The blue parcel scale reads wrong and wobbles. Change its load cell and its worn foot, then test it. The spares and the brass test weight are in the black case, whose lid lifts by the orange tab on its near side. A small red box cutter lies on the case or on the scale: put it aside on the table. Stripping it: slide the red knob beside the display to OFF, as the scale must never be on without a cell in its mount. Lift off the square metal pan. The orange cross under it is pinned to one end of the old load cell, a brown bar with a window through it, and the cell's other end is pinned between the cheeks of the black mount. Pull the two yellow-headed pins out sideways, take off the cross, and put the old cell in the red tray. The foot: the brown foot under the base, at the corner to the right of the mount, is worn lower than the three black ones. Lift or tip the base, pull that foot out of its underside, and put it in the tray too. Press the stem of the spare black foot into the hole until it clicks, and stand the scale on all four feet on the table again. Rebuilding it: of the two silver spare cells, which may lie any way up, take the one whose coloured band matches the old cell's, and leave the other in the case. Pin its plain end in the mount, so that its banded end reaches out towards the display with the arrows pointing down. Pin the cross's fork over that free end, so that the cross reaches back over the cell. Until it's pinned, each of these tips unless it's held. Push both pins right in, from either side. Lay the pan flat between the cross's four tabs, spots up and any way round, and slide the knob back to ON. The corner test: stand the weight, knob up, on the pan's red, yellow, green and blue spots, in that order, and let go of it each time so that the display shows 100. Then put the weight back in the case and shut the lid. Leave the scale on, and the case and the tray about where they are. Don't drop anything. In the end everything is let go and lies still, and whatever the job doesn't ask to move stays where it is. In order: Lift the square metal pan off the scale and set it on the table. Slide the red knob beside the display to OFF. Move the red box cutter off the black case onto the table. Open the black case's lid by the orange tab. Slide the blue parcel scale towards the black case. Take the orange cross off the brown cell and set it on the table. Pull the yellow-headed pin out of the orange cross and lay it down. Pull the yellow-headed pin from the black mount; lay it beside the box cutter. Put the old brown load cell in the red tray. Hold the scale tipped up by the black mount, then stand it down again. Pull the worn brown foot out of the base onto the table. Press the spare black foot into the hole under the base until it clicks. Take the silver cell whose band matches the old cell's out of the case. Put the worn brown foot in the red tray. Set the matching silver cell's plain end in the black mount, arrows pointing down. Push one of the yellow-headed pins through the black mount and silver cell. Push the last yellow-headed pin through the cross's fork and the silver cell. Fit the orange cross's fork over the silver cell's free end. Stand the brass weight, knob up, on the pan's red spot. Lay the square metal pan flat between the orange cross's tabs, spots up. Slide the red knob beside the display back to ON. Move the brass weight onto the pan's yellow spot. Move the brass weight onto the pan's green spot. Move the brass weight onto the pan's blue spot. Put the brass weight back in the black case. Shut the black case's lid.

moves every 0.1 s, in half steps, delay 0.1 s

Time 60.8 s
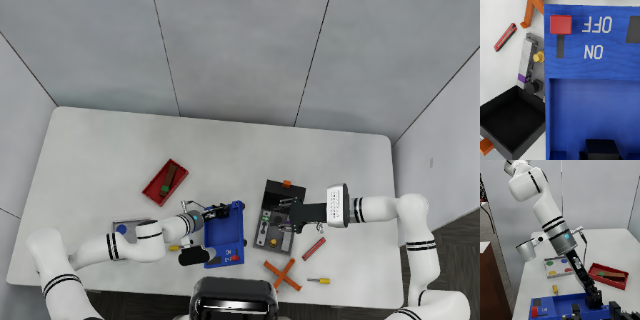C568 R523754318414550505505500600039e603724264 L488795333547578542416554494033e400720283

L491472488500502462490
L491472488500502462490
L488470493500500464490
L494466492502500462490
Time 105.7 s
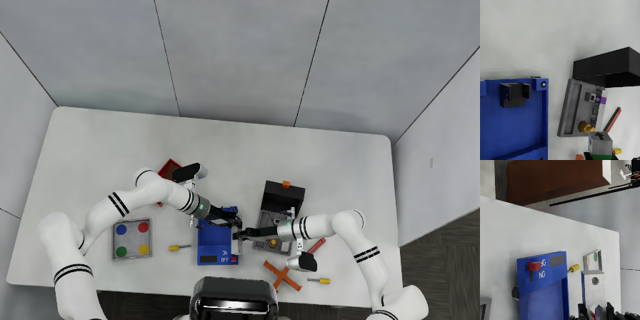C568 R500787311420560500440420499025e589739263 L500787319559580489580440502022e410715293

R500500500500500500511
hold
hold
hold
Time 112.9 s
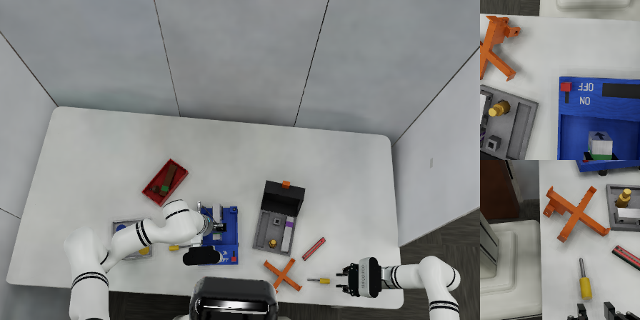C568 R575815285449586504507500600026e607727233 L485804319520597513402521497022e420730287

R464534504 L498510498
R472530503 L498508500
R478528501 L498508500
R488518501500500500480 L498508500498502502490
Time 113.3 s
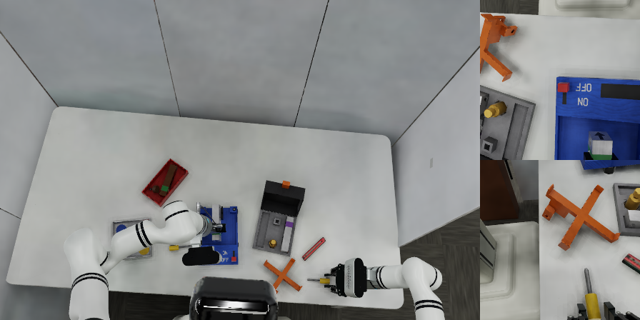C568 R568821286449586504507500600026e604731233 L484806319520597513402521497022e420730287

R494506498500500500480 L498510498
R500502500500500500490 L502512498499500512490
R500502498500500500493 L504514500499500522490
R500502498500500500493 L508512500499502526490
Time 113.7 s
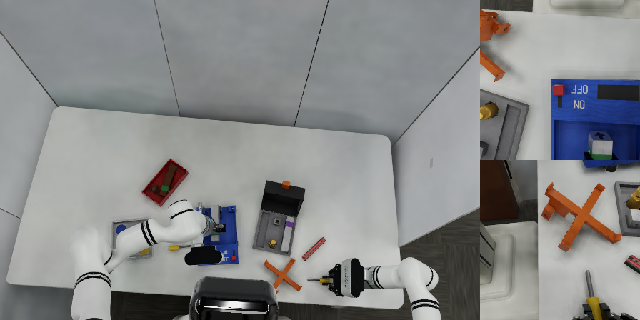C568 R567823286449586504507500600014e604732234 L483809319514598512401515496022e423730288

R500502498500500500493 L508514498499502528490
R496472504 L508510498501504518490
R492444508 L508504498
R500452508
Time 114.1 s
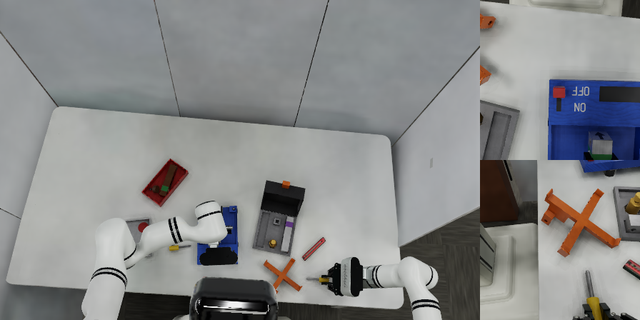C568 R566819287449586504507500600014e604732233 L484811319499599512400500497022e435728292

R492458510 L500502500
R479446519502498500490 Le496488508
R473438525 L500502500e496486510
R487464513 L500500504
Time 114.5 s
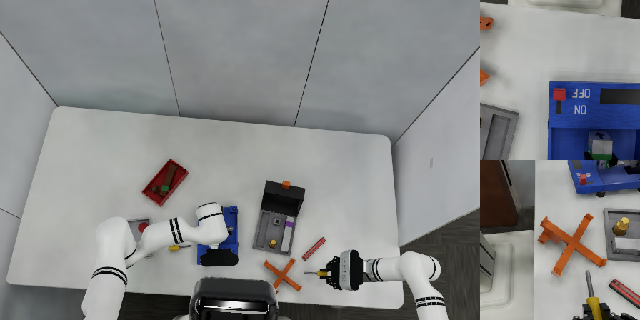C568 R562808290448586504507499600014e607728234 L484812318499599512400499497022e435728292

R473480521504498502490
R453484530506498504490
R438480539508494506490
R463490524504496502490
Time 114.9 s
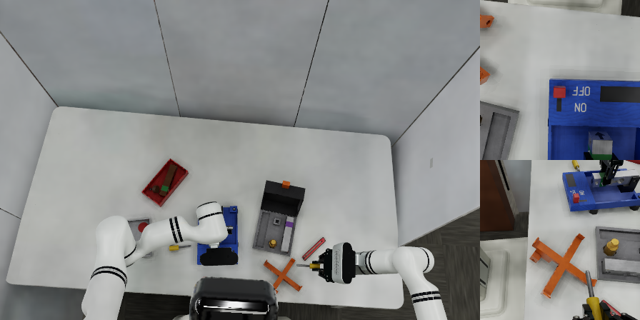C568 R555803295447585506506496600014e607729237 L484812319499599512400499497022e435727293

R461496526506496502490e481522519
R447502530508496504490e475530521 Le496488508
R430500537508496506490 Le494486510
R455500524504498504490
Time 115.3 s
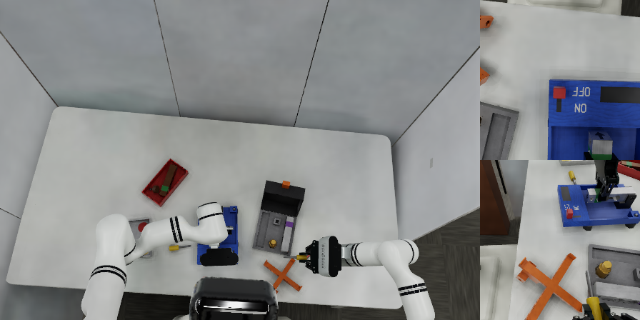C568 R546803301445583509503492600014e603733242 L484812319499599512400499497022e435726293

R455498526506496504490
R447502532508496504490
R434500539508496506490
R459500524
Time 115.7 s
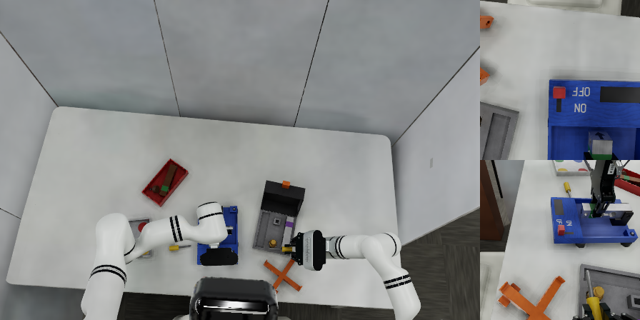C568 R535803307443581511501487599014e599736247 L484812319499599512400499497022e435725294

R457500524506498502490
R447504532508496502490
R432500539508494506490
R457498526504498504490
